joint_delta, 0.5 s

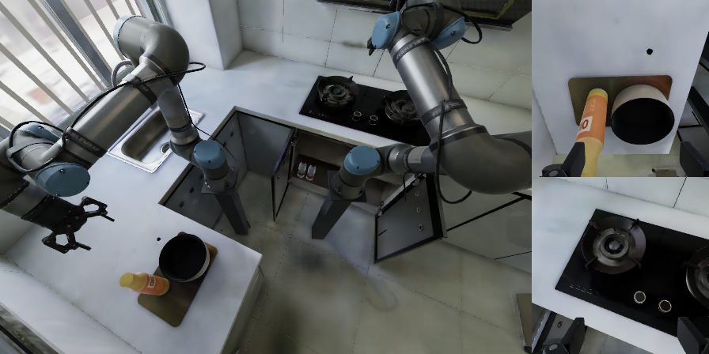R joints -73 -53 -112 -78 84 15, 367 -364 417, 48 2 -88, 1 -100 -1, 88. L joints 61 -85 -104 -85 115 79, -369 535 275, -13 -39 -91, 94 -33 0, 88. Camera -506 6 881, 52 7 -85, 8 -100 -4

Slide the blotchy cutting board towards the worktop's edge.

L521499489522494520500
